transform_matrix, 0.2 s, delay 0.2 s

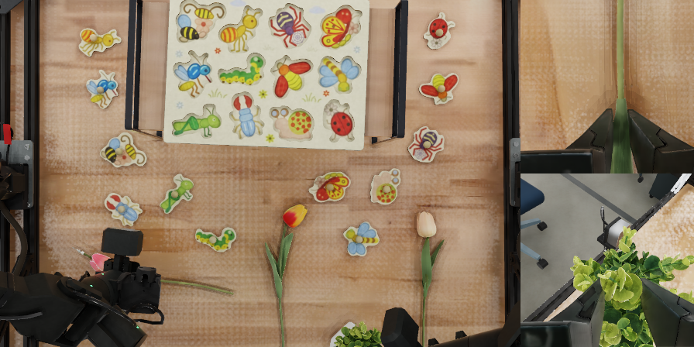R -287 -166 162, -43 70 -57, 76 62 20, 24. L -169 234 24, -3 -19 -98, -99 11 1, 10. Camera 3 5 871, 1 1 -100, 0 -100 -1
right matrix: -0.492 0.757 -0.430 -0.287 0.347 0.624 0.701 -0.166 0.798 0.196 -0.569 0.162; gripper: 0.024
left matrix: -0.111 -0.993 -0.028 -0.169 -0.975 0.114 -0.191 0.234 0.193 0.007 -0.981 0.024; gripper: 0.010

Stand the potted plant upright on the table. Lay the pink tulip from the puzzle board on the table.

right matrix: -0.491 0.757 -0.431 -0.288 0.341 0.623 0.704 -0.166 0.801 0.199 -0.564 0.153; gripper: 0.060
left matrix: -0.111 -0.993 -0.029 -0.169 -0.975 0.114 -0.191 0.235 0.193 0.007 -0.981 0.014; gripper: 0.030
